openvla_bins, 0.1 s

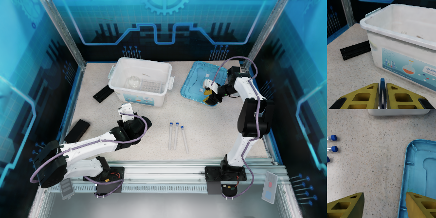R 231 -65 989, -68 23 70, 20 -85 48, 40. L -181 10 888, -30 -65 70, 95 -29 15, 5. Camera 959, 0 -50 -87

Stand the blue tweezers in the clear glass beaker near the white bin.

128 128 128 128 128 128 111 128 128 128 129 128 128 0
